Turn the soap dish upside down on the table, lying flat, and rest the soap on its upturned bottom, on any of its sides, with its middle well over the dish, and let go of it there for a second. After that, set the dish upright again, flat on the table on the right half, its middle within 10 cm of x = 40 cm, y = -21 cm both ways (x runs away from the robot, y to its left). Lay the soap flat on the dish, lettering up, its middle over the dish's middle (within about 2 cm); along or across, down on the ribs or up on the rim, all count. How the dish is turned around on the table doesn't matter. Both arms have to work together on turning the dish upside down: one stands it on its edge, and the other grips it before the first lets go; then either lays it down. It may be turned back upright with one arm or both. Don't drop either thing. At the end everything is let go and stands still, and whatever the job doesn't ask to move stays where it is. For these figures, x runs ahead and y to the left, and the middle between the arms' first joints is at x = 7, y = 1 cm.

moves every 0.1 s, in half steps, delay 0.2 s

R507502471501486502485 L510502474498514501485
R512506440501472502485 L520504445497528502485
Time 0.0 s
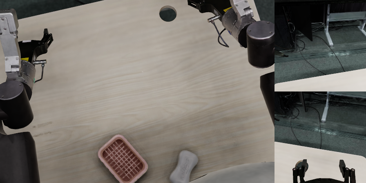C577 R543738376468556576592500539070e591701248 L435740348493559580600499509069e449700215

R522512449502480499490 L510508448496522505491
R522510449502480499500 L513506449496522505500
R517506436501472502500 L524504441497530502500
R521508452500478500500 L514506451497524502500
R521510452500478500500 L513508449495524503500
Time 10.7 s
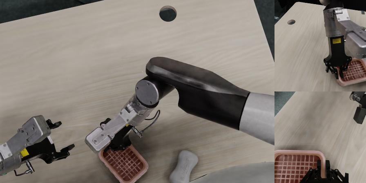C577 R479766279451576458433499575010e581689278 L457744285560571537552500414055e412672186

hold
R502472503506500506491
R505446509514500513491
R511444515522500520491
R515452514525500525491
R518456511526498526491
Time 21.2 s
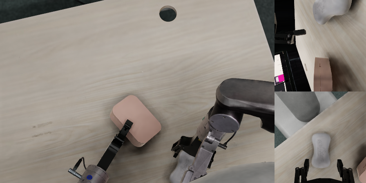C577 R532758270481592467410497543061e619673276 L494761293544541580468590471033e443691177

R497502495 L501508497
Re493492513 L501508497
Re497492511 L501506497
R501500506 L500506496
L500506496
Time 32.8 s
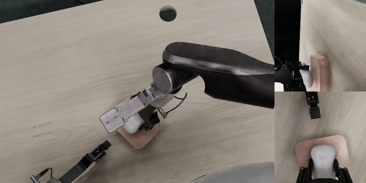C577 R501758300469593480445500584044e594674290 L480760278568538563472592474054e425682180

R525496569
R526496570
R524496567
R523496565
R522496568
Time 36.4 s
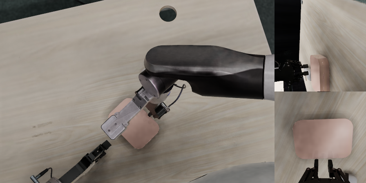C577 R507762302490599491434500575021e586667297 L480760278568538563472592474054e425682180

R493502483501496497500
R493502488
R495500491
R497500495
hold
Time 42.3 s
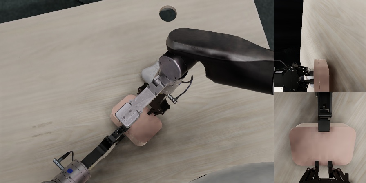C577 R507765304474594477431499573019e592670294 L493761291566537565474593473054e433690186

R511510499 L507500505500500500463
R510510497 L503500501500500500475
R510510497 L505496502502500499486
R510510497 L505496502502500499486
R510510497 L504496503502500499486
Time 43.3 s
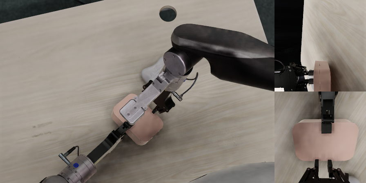C577 R511762308475594476433501574031e594668295 L495761293566537566474593474032e435691188

R523492561499512503512
R523492561498512501500
R521492562500512500500
R508492535501506502500
R506494527499504503500
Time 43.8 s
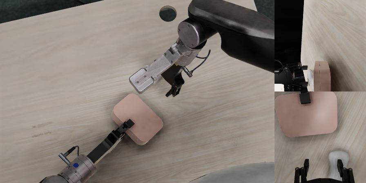C577 R517761322472594478441501580062e595666296 L495761293566537566474593474032e435691188

R507494528498506501500
R509494532500506500500
R503492526
R503494521501504502500
R501494518
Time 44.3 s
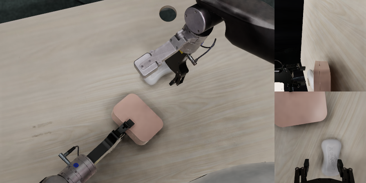C577 R519760328471593479443501582062e593665296 L495761293566537566474593474032e435691188

R503494517498504501500e495486507
R504494519e494484510
R506494522503502501500
R502496512
R501496506
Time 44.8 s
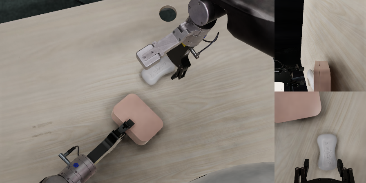C577 R520760332470593479446501584062e592663298 L495761293566537566474593474032e434691188

R499496503
R499496503
R499496503
R500498504
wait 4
R479512491500498500500 L509476500500506500490
R457526481499494503500 L516450500500510500490
R461540476499492503500 L533452502500522500490
R481548483 L545470502500532500490
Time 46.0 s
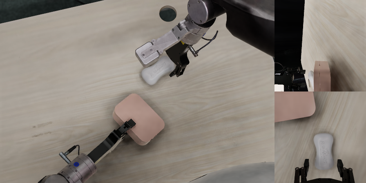C577 R516761332469593480445500583062e590664297 L497757293568537563473593474032e433691190

R497542490 L551476508501534502490
R500534491 L548480508501534502490
R502520495499500498463 L552476507500534500490
R502510495499500498463 L553476509501534502490
R500504496499498498474 L555476508501534502490
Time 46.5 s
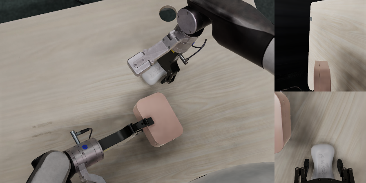C577 R514769330469593479444500583051e584668296 L510751293584539539465592483032e431692200

R500504496499498498482 L553478509500534500490
R502504495500500500482 L532486507465502490490
R503504496500500500482 L511492508430472482490
R505476497 L502500499417464478490e513506490
R503448498 L502502499414462477490e499500498
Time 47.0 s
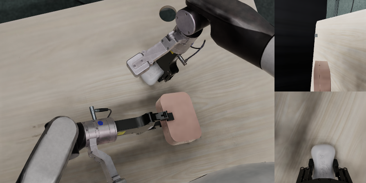C577 R513769330468593479443499582044e585667297 L519746294589540521469588465032e434694212

R517432506501506502490 L500504496414464482490
R534434508501510502490 L498504492419468483490
R533456506501510502490 L501500493449480487490
R541474507501514502490 L502500499459482489490
R558484504501518502490 L503498501452478488490
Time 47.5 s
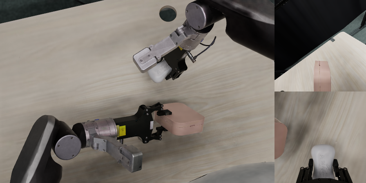C577 R519758329469593480448501585044e596663297 L519747294589540521500547412032e436695210

R574488504502522499490 L501498502449476487490
R549492502500514500490 L503496501469486490490
R547490501501514502490 L503498501467486491490
R558488502501518502490 L500500500452478488490
R575490504500522500490 L502498499449476487490
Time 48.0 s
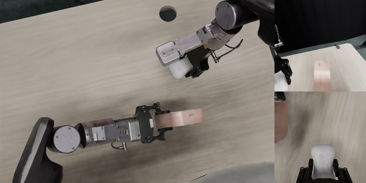C577 R533755330466593485460500592044e610660292 L519747294590540521519509402032e438696208

R548492503501514502490 L504498500467486491490
R517494502501520502490 L503496501454480487490
R498494501501528502490 L501498502427468481490
R498496501500532500490 L503498501420464481490
R498498501500532500490 L504496503420462481490
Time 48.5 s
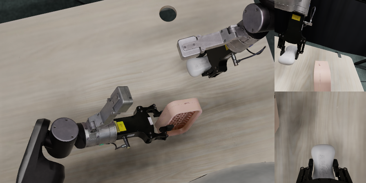C577 R543754330464593492479500598044e619658287 L519747294590540520537458417033e443698207

R498498501501532502490 L502496503419462479490
R499498498501532502490 L503496501419462479490
R501496497500532500490 L502498503418462480490
R499496498498532501490 L504494503418462477490e488498507
R498496501499528503490 L530506504455478489490
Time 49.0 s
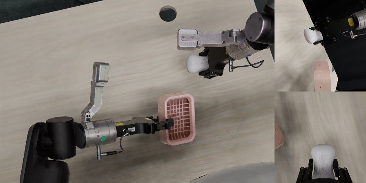C577 R543754331464593504510500600044e623660283 L519747294589540521543411487033e452701206

R500498500501524502490 L554528497471490498490e479496519
R500498500500522500490 L575532495485498502490e496500525
R499498498500512500490 L544522493495504503490
R497496499501512502490 L545514502498502501490
R498496501501518502490 L559520508
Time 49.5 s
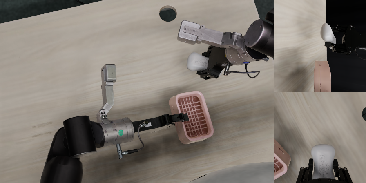C577 R543754331465593511530500595044e625663279 L530750295589541521540409509033e454701209

R500498500500522500490 L574522504498500501490e516502528
R498498501500526500490 L552528503e496498530
R495496498501530502490 L529538498
R494496497501532502490 L509538500
R495498496498532501490 L504530500
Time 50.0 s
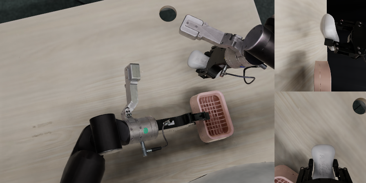C577 R543754332468593519551499586044e625667275 L542757296588542521541409510033e457701214

R495498496499532503490 L502516499501500502516
R494498497501532502490 L502506499499500503516e484496512
R494500494498532501490 L502512499500500500512e481496515
R493500495499530503490 L495524498
R498500467499530503490e501518474 L480522493
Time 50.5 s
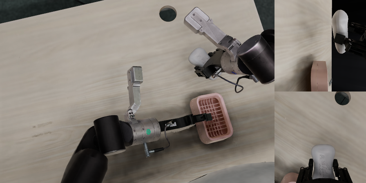C577 R544754332476593528574499567043e624675269 L543761296588542521541409509047e455701217

R499500436499528503490e514510464 L470510492
R502500451500514500490 L476504495
R502500451500516500490 L478502494
R507498443502526499490 L471500493
R497502449498516501490 L476502495
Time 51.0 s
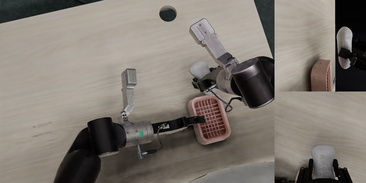C577 R545754322483593534587499549043e624680261 L539763295588542521542409509047e451700218

R497500454499512503490 L472498495
R502496458501518502490 L467492491500500496500
R501500449498516501490 L464496493e465490495
R498498471498510501490 L477500497e475492500
R499498478499508503490 L479496496500500500507
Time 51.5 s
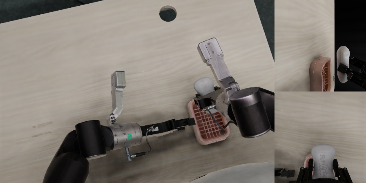C577 R545755309488593535594499534043e625683254 L531762293589541521540409510047e447699216

R500496479501510502490 L478490494501500497507
R502498476500508500490 L477494492501500497505
R498498480500506500490 L481496495
R498498485500506500490 L484496495501500497500
R498498485501506502490 L485494497
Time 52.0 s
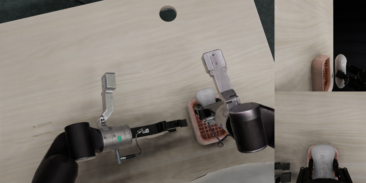C577 R546755304490593536596500527043e625684250 L527761292589540521539408509054e442697215

R498498485501506502490 L482498496
R500498484500506500490 L485496497499498498500
R499496489 L489498497
R497496495 L495500498e487494505
Le488494507
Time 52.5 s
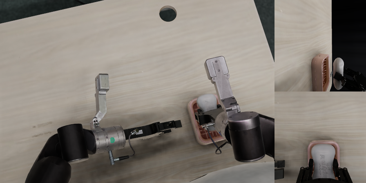C577 R546755300492593536597500522043e625685247 L524759291590538521537407509054e439697214

L497504499
hold
hold
hold
hold
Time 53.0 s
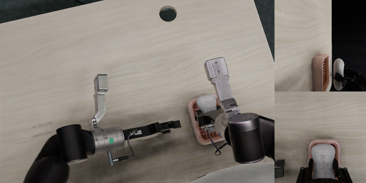C577 R545755300492593536597500522043e625685247 L523759291590538521537407509054e438696214

R501518497
R503530496500502500490
R502534492
R502528495500502500490
R502524495
R502520495
R501516497
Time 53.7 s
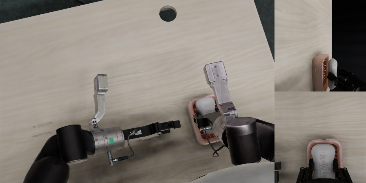C577 R546761300492592537598500521043e624686246 L523759291590538521537407509054e438696214

R500516500
R500516500e491510489
R500514500e491510489
R501508497498502501514
R500504500500502500505
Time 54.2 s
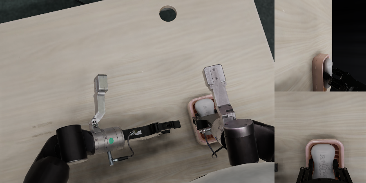C577 R546765299492593537598500521043e623687245 L523759291590538521537407509054e438696214

hold
hold
hold
R503502498
hold
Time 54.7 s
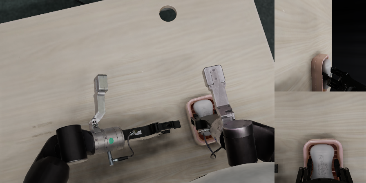C577 R546765299492592537598500520049e623688244 L523759291590538521537407509054e438696214

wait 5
R500490500
R500480500
R499460503
R499446503
R501428493500500500514
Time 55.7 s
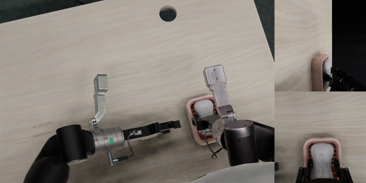C577 R546761299493593537598500520048e623687244 L523759291590538521537407509054e438696214

R503414485500500500514
R500446491501498502510
R498482501e500502488
Re497504490
R496498500
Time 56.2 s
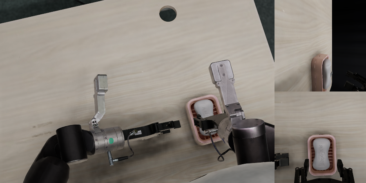C577 R547748297493593537598499521062e625685244 L523759291590538521537407509054e438696214

R497498502
R497498502
R497498502
hold
hold
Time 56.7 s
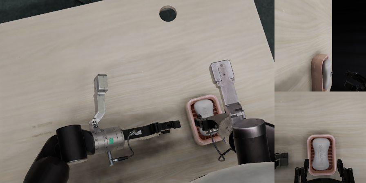C577 R547748297493593536598500520062e625686243 L523759291590538521537407509054e438696214

hold
hold
hold
hold
hold
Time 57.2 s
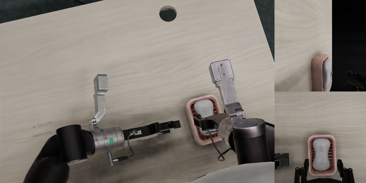C577 R546748297492593537598500520062e625686243 L523759291590538521537407509054e438696214

hold
hold
hold
hold
hold
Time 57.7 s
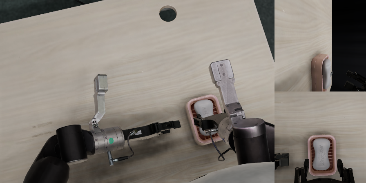C577 R546748297492593537598500520062e625686243 L523759291590538521537407509054e438696214

done
